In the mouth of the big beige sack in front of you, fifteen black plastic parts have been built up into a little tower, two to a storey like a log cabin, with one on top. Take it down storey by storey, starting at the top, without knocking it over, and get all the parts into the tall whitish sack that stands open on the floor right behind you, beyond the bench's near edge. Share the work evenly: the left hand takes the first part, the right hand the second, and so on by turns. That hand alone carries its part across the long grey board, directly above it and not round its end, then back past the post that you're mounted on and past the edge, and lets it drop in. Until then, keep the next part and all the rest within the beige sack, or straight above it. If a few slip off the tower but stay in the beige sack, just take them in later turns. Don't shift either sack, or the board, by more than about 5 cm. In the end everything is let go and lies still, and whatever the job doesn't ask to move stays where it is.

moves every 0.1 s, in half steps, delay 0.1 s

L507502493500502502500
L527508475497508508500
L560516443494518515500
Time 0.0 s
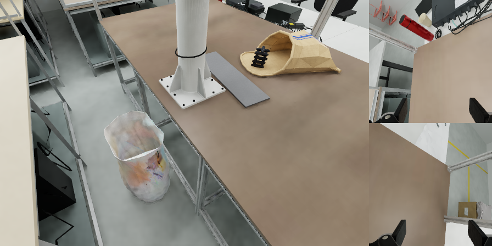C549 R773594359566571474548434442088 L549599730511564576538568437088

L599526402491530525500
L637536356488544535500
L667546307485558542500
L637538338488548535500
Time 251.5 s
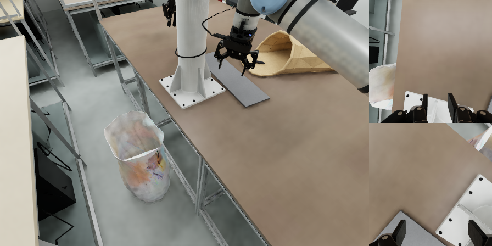C549 R543610407491600503409491541088 L480604511477597488576525560033

R512490498
R506496499
hold
hold
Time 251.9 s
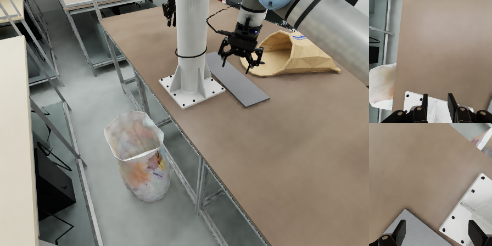C549 R546607406491600503409491541088 L480605511477597488576525560033

R496504500
R496504501
R496504501
R496502501
R496500501
hold
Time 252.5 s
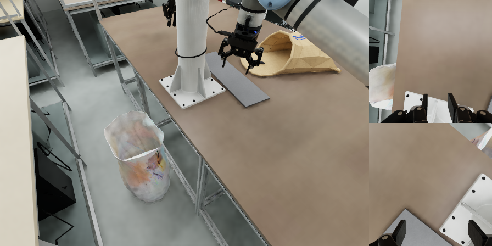C549 R546608406492600503409491541088 L480604511477597488576525560033

hold
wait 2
L504506499
L515520490502496498500
L533542480502494496500
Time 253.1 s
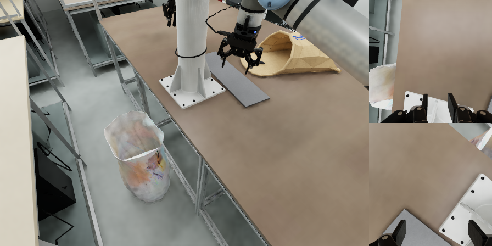C549 R545608406491600503409491541088 L481605511477597488576525560033

L559568465505490495500
L589594453507486495500
L622618443509482493500
L657634435509478491500
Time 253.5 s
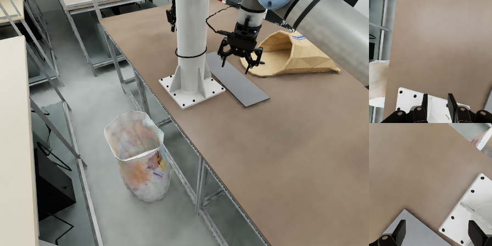C549 R545608406491600503409491541088 L487612508479597489574523563033

L694644434511474491500
L729646438511470489500
L685610455509476491500
L710604462509476491500
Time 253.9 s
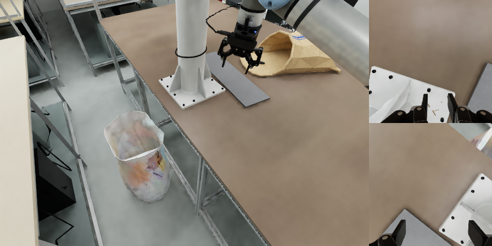C549 R545608406491600503409491541088 L508629500484598492568517571033

L735594471509474491500
L692572480507480493500
L725566488507476491500
L750556499507474491500
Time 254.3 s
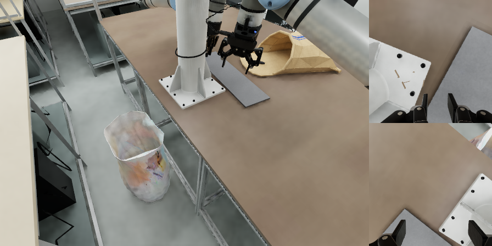C549 R545608406491600503409491541088 L533640496488599494561512578033

L703542503505480491500
L730532513507478491500
L745520525507476491500
L766506535507476489500
